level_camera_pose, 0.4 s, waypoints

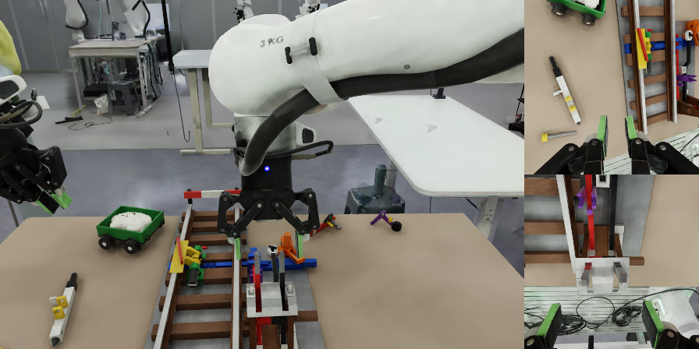R 8 370 480, 2 97 -25, 100 -1 5, 83. L -345 317 561, 41 89 19, 91 -41 -2, 20. Camera 557, 0 43 90, 100 1 0
R502593370502597475600499505083 L414579390541589519591459498020

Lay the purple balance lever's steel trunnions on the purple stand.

R503592370502597475600499505079
